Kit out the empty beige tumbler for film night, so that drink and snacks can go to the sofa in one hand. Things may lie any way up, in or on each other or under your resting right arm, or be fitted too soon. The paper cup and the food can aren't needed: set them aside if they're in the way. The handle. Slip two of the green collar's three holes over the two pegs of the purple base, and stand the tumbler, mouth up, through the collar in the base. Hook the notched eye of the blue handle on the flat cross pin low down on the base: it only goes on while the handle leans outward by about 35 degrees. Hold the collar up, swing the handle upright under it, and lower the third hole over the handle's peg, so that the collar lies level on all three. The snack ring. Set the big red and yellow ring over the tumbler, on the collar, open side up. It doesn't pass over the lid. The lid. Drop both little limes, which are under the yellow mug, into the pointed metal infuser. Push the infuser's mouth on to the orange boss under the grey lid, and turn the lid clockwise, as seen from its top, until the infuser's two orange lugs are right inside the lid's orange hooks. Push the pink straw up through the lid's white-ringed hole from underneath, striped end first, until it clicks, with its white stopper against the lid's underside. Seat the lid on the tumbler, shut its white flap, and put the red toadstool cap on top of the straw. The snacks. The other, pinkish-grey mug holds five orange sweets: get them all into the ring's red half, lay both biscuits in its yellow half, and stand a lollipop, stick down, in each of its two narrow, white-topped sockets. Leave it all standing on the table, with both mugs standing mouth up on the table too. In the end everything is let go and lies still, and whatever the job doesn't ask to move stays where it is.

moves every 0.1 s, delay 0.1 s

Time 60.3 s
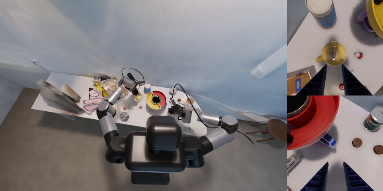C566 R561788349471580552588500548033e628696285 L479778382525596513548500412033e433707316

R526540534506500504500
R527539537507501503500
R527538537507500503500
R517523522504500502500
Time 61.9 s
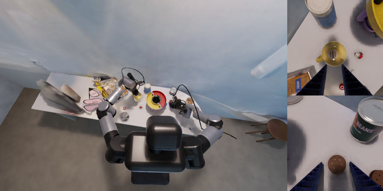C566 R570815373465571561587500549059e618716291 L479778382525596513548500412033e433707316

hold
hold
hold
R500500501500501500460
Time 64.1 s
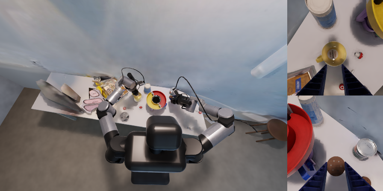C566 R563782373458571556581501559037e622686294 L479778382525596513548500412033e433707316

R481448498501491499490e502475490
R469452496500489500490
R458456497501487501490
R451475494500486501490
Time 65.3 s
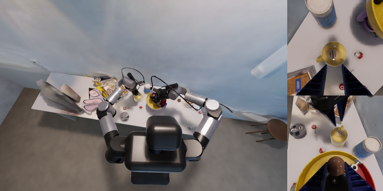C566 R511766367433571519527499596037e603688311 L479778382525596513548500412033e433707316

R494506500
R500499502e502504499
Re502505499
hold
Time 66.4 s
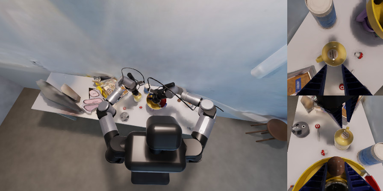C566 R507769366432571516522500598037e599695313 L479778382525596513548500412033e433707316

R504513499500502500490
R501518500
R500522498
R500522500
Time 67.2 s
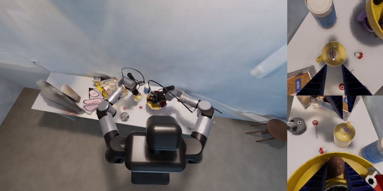C566 R508779366431571517524500597037e598700313 L479778382525596513548500412033e433707316

R501501500500500500514
R501501500500500500512
R501501500500500500511
hold
hold
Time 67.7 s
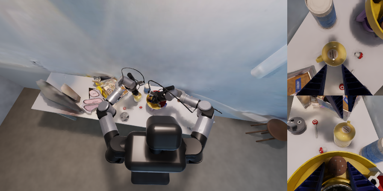C566 R508779366431571517524500597048e598700313 L479778382525596513548500412033e433707316

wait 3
R509481499499501501500
R517463497
R526457498495510507500
R530463495490518513500
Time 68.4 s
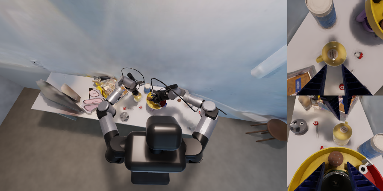C566 R513770366430570518528503596048e605695310 L479778382525596513548500412033e433707316

R537471496487521514500
R535471496487521514500
R536478498487522512500
R537484497486522510500e526494469
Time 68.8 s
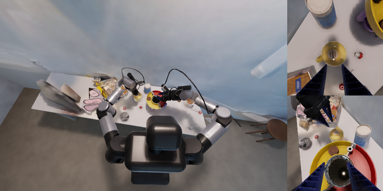C566 R528758365425559529553527581048e619690298 L479778382525596513548500412033e433707316

R539494498484523507500e520493473
R540501500484523504500
R539512501484522501500
R539519501483522499500
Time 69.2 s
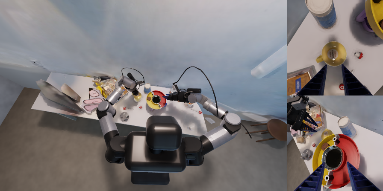C566 R545756365431561540572549549048e626686288 L479778382525596513548500412033e433707316

R539523502482522497500
R540524503482521496500
R539527504483521495500
R539529506484522493500
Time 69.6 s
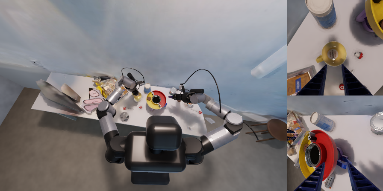C566 R561766365447574542584554509048e626682288 L479778382525596513548500412033e433707316

R535532506485522492500
R534533507486522490500e488507517
R532536508486522488500e484511522
R529538510487522487500
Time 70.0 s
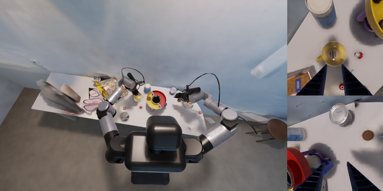C566 R575778367468587538586543474048e623682292 L479778382525596513548500412033e433707316

R527540511489521484500
R526541512490520483500
R523542512491519482500
R524543513491520480500
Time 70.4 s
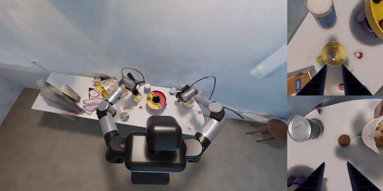C566 R587797372502597525577515438048e610690306 L479778382525596513548500412033e433707316

R514525509495511488500e467532516
R506507504499504496500e493515501
R503499502
hold
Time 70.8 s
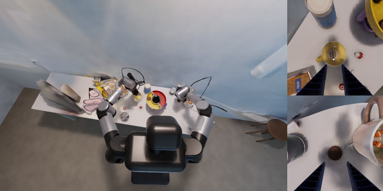C566 R592806374519597518569500428048e598700313 L479778382525596513548500412033e433707316

hold
hold
R501513502500499501511
R504525504500499501511
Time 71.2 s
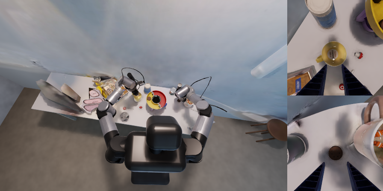C566 R592806374519597518569500428048e598700313 L479778382525596513548500412033e433707316

R505528504500501500507
R505523505
R503513503
R502504501
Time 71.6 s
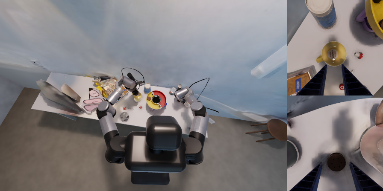C566 R593815376518597518570500428059e592709313 L479778382525596513548500412033e433707316

hold
hold
hold
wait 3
R500500500500499500460
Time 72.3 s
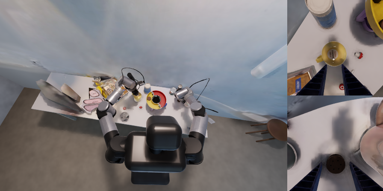C566 R594817376518597518569500428059e592710313 L479778382525596513548500412033e433707316

R500500500500499500460
R500500500500500500460
R501500500500500500463
R501500500500500500463
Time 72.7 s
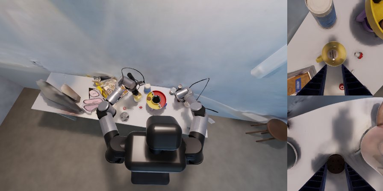C566 R594817376518597518570500428037e592710313 L479778382525596513548500412033e433707316

R501500500500500500463
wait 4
R500480500
R500461499
R489450497
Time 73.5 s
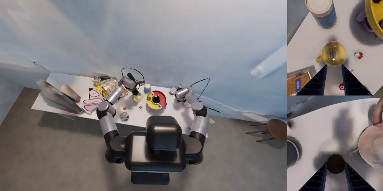C566 R594812376518597518569500428037e594706313 L479778382525596513548500412033e433707316

R475452491500497500490
R467453488500495500490
R468454488500496500490
R467454487500496500490e506478497
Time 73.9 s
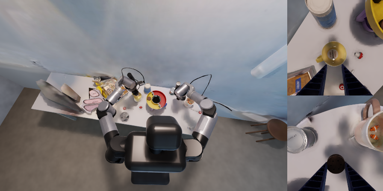C566 R584792373518597518571501429037e601691313 L479778382525596513548500412033e433707316

R467454488500497500490e504481497
R463456487500497500490
R461458486500496500490
R458463485500496500490
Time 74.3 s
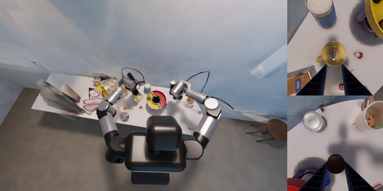C566 R571774367517597519573500432037e601682312 L479778382525596513548500412033e433707316

R455468484501496500490
R451475481501495500490
R450479480500495500490e478497509
R448490480500495500490e473504511
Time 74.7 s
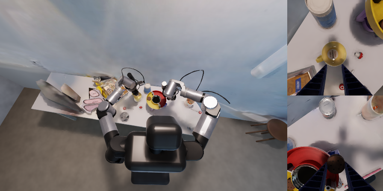C566 R555763362516597520576501435038e595676314 L479778382525596513548500412033e433707316

R447498480500495500490
R450510479500495499490
R450516481500495500490
R452522481500496500490
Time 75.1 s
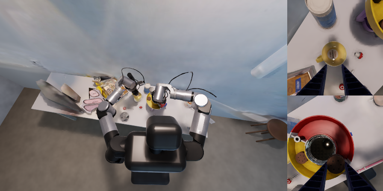C566 R533762353515597521580500440038e583678319 L479778382525596513548500412033e433707316

R454524483501496499490e460523506
R474515490e477517503
R492505496
R502499502
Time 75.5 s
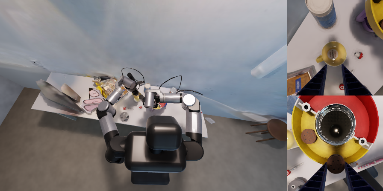C566 R516770346514597522584500445038e569685321 L479778382525596513548500412033e433707316

hold
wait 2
R502502503500501500490
R503504506500502500490
R502512506
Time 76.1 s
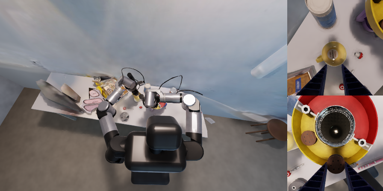C566 R516770347514597522583500444038e569685321 L479778382525596513548500412033e433707316

R501518503
R501523500
R501524500
R500515499
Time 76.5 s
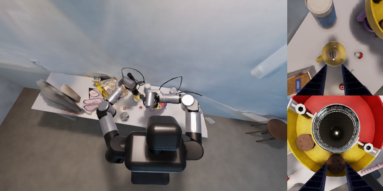C566 R517776349514597522582501443038e568688321 L479778382525596513548500412033e433707316

R500505499
hold
hold
R500501500500500500514 L501500500500488500540
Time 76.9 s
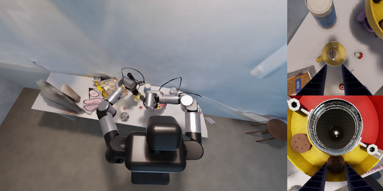C566 R517780349515597521582500443038e568690321 L479778382525596513548500412033e433707316

R500501500500500500512 L501500500500476500540
R499500500500500500510 L501500499500474501540
L501500499500474501536
R500481500500501502500 L501500498499474500524
